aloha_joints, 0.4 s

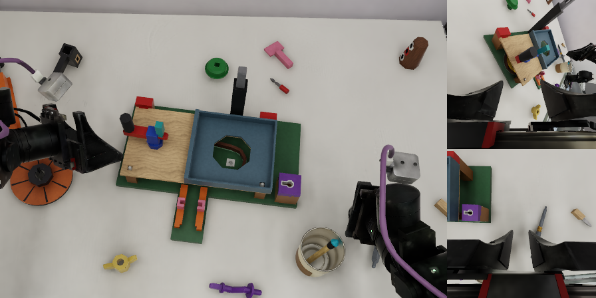R joints 18 49 27 -20 18 18, 250 -266 85, 75 -7 -66, -11 -99 -3, 38. L joints 6 94 53 -8 55 2, 361 206 103, 46 -78 -44, -48 -63 61, 91. Camera -12 22 863, 44 -4 -90, -1 -100 4
[0.111, 1.644, 0.919, -0.143, 0.964, 0.027, 1.00, 0.322, 0.862, 0.467, -0.355, 0.313, 0.307, 0.42]

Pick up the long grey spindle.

[0.111, 1.644, 0.919, -0.143, 0.964, 0.027, 1.00, 0.280, 0.818, 0.344, -0.285, 0.465, 0.403, 0.44]
